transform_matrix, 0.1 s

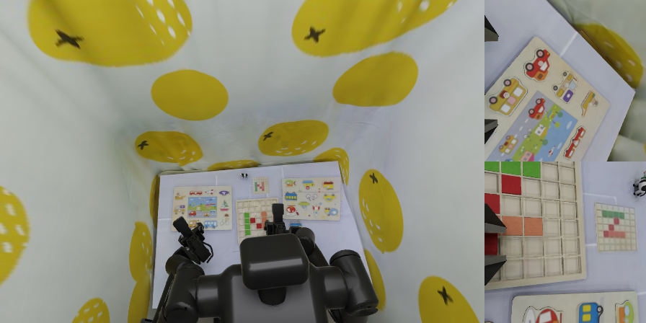R 256 -75 54, 45 6 -89, -3 -100 -8, 24. L 239 306 91, 47 33 -82, 58 -82 0, 79. Camera 51 57 1249, 41 -1 -91, -7 -100 -2
right matrix: 0.894 -0.032 0.447 0.256 -0.065 -0.996 0.059 -0.075 0.443 -0.082 -0.893 0.054; gripper: 0.024
left matrix: 0.672 0.575 0.466 0.239 0.473 -0.818 0.326 0.306 0.569 0.001 -0.822 0.091; gripper: 0.079

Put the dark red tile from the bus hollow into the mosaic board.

right matrix: 0.909 -0.017 0.416 0.230 -0.057 -0.995 0.083 -0.051 0.412 -0.099 -0.906 0.051; gripper: 0.018
left matrix: 0.673 0.575 0.465 0.240 0.473 -0.818 0.327 0.305 0.569 0.000 -0.823 0.091; gripper: 0.080
